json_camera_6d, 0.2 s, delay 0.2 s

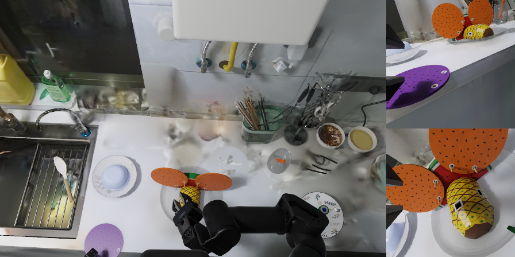R -44 245 1103, -29 -36 89, -65 75 9, 26. L -348 437 1109, 50 -53 68, -37 58 73, 38. Camera 1252, 2 -45 -89
{"right": {"position": [-0.044, 0.245, 1.103], "rotation": [0.699, 0.555, 0.451, -0.654, 0.752, 0.087], "gripper": 0.026}, "left": {"position": [-0.348, 0.437, 1.109], "rotation": [0.780, 0.619, -0.093, -0.373, 0.579, 0.725], "gripper": 0.038}}

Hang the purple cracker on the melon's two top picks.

{"right": {"position": [-0.044, 0.245, 1.102], "rotation": [0.699, 0.555, 0.452, -0.654, 0.752, 0.088], "gripper": 0.027}, "left": {"position": [-0.372, 0.472, 1.112], "rotation": [0.842, 0.523, -0.134, -0.207, 0.541, 0.815], "gripper": 0.032}}
